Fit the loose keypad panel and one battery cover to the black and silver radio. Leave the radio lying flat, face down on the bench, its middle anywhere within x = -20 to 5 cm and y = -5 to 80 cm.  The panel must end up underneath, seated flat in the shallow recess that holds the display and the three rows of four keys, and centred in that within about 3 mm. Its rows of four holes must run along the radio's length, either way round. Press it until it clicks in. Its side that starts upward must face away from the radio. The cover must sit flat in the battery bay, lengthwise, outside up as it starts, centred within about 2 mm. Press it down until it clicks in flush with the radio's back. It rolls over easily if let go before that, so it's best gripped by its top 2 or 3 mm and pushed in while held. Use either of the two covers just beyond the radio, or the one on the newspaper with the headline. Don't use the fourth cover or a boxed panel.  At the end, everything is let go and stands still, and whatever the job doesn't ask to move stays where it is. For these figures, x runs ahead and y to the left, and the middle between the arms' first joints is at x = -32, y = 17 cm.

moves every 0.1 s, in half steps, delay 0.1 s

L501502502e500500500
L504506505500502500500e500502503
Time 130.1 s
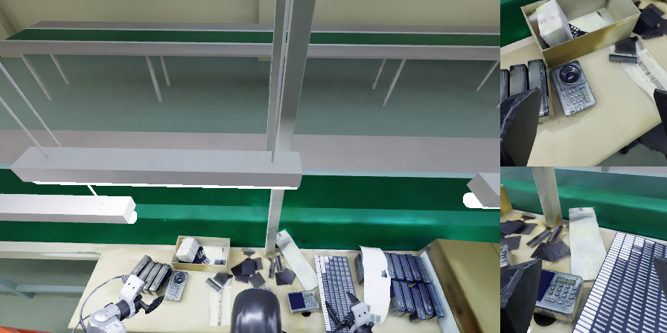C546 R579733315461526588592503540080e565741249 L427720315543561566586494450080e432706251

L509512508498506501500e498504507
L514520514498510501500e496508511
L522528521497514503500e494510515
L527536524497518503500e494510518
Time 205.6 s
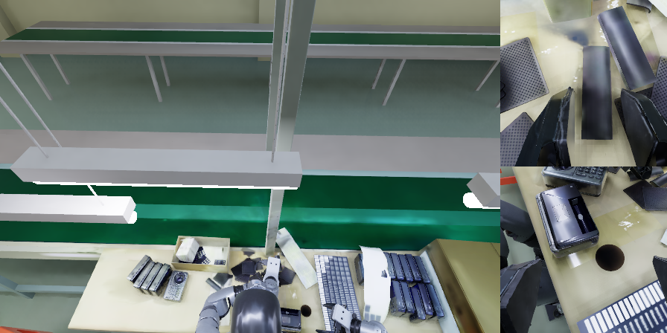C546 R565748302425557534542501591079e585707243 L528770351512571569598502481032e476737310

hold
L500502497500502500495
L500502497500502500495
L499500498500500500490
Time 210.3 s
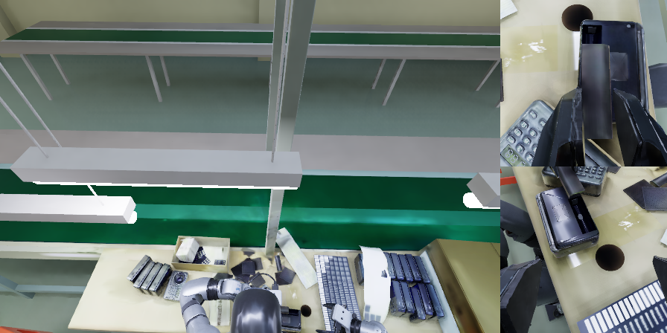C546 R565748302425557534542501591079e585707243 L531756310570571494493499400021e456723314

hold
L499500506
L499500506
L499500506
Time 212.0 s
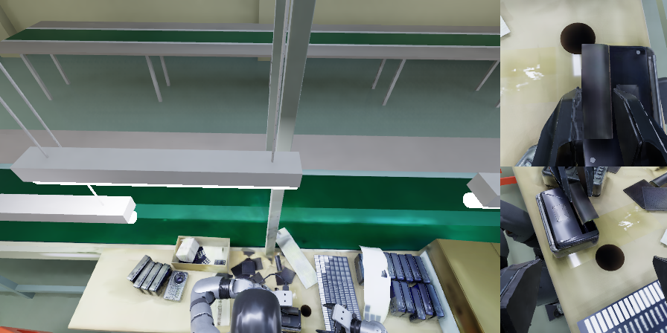C546 R565748302425557534542501591079e585707243 L540759311570571493491499400021e465726316

L504516502
L503514497
L503512497
L502514499
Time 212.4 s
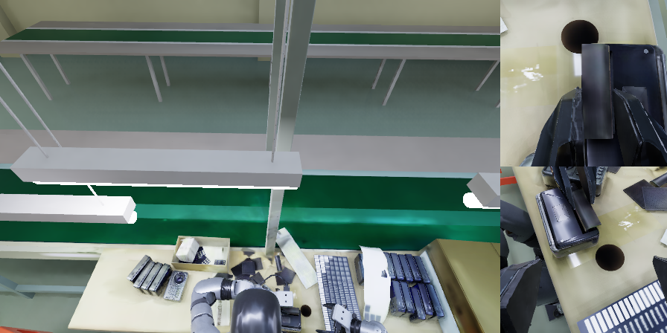C546 R565748302425557534542501591079e585707243 L541762311570571493491499400021e466727316

L502514499
L502514499
L499514498
L496512498
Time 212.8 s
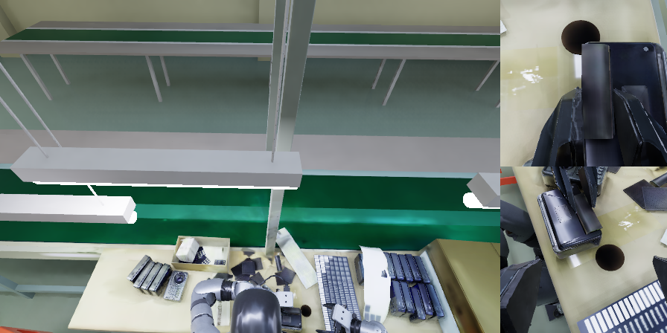C546 R565748302425557534542501591079e585707243 L542763311571570494491500400021e466728316

L496508498
L496508498
L497508497
L497508497
L496508498
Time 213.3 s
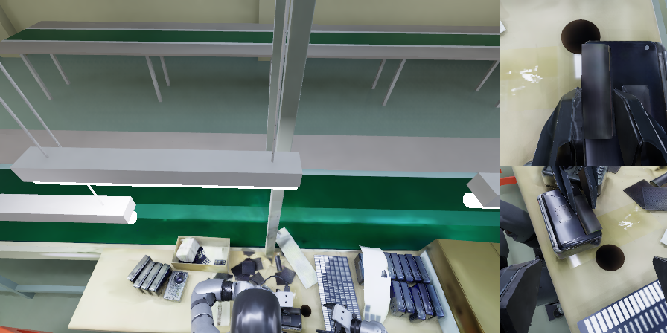C546 R565748302425557534543501591079e585707243 L542763311572570494491500400021e466728316

L496508498
L496508498
L496508498
L496508498
L496508498
L496508498
L496508498
L496508498501500504514
L496508498501500504507
L495508497
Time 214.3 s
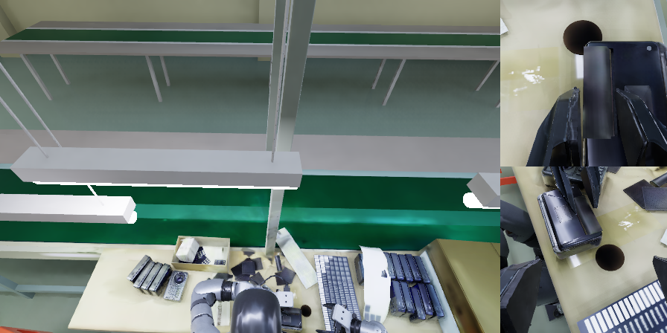C546 R565748302425557534543501591079e585707243 L542763312572569495492501400027e466728316

L494508492
L495508494
L495506494
L496506495
L496506495
L496506495
L496506495
L496506495
L496506495
L496506495
L496506495
L496506495
L496506495
L496506495
L496506495
L496506495
L496506495
L493492495497502503506
L493480495498502504506
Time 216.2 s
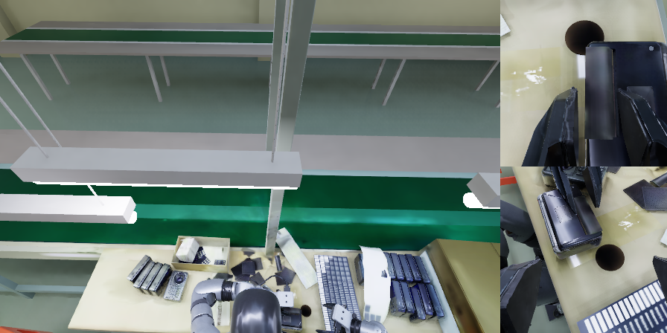C546 R565748302425557534543501591079e585707243 L542763312572570495492502400028e466727316

L485462494497502503524
L480448501499500498521
L477432503501500492538
L473430504502500493527
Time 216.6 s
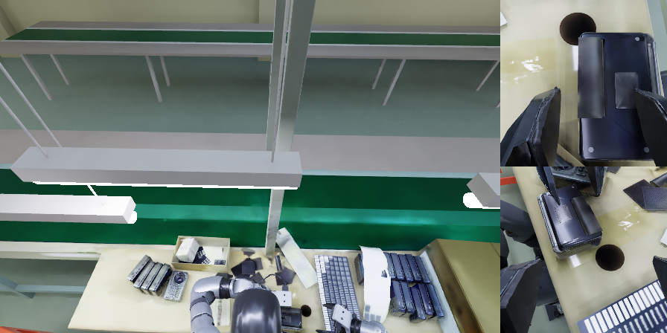C546 R565748302425557534543501591079e585707243 L538759311568573493490499400058e465725317

L484446503502500493515
L500466500499502493500
L507482502499500493500
L507484505502500493500
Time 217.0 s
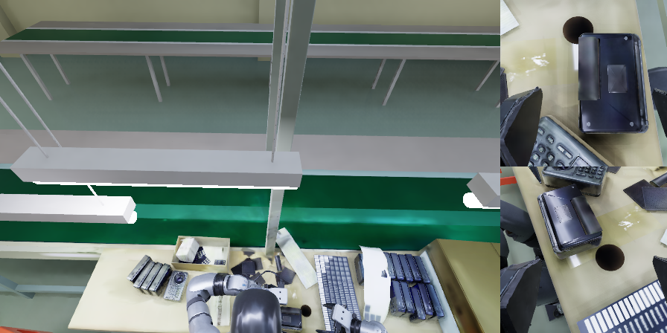C546 R565748302425557534543501591079e585707243 L535753311568573492490499401079e462721317

L508484506502498493500
L508484506502498493500
L507488505
L504492502
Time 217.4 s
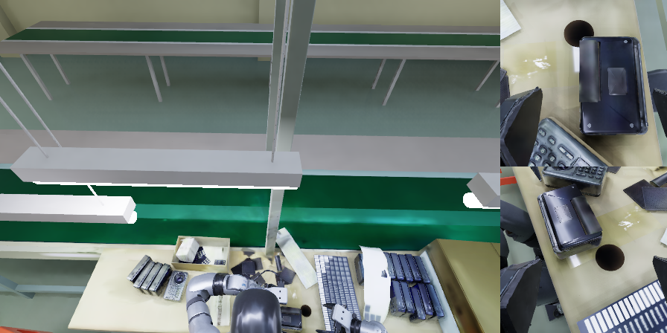C546 R565748302425557534543501591079e585707243 L535752312570572493490500400079e462721317

L503496500
hold
hold
hold
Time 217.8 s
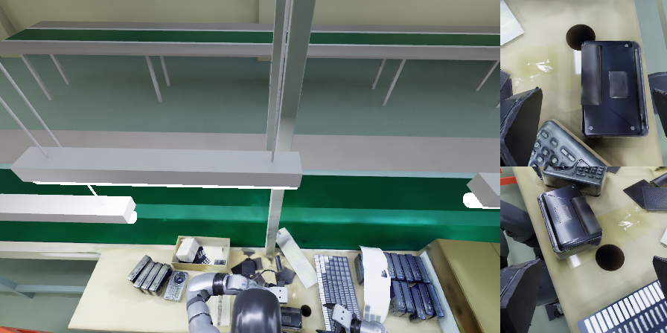C546 R565748302425557534543501591079e585707243 L535752312570571493491500400079e462721317

hold
hold
hold
hold
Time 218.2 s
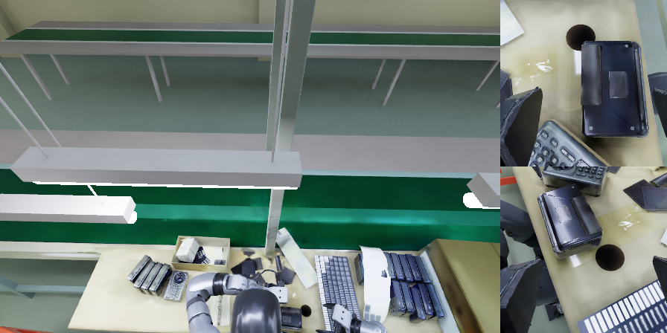C546 R565748302425557534543501591079e585707243 L535752312570571493491500400079e462721317

hold
hold
hold
hold
